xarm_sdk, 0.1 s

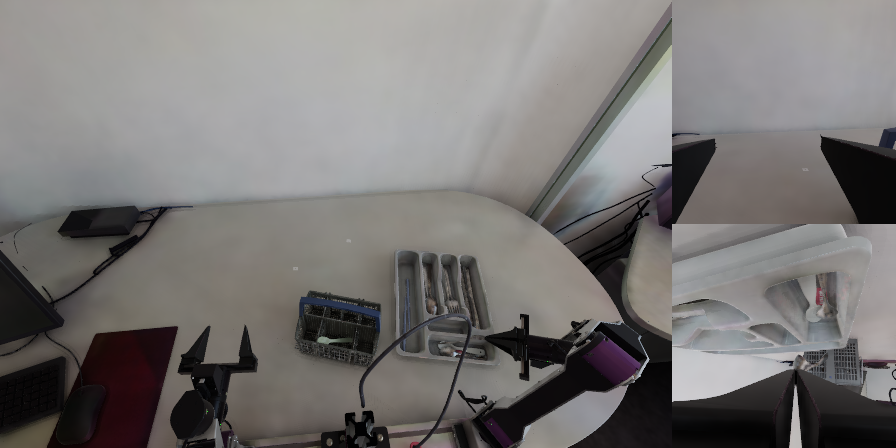R 201 -387 101, 43 81 -41, -89 45 -4, 3. L 236 284 224, 100 -6 3, -6 -100 -2, 87. Camera -56 38 906, 66 -4 -75, -8 -100 -2
right.set_servo_cartesian([200.5, -386.6, 100.7, -174.6, 65.8, -112.0])
right.set_gripper_position(25)
left.set_servo_cartesian([236.0, 283.7, 223.9, -28.7, -88.2, -154.6])
left.set_gripper_position(850)

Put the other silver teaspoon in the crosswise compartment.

right.set_servo_cartesian([197.0, -389.2, 83.8, -180.8, 67.7, -120.1])
right.set_gripper_position(0)
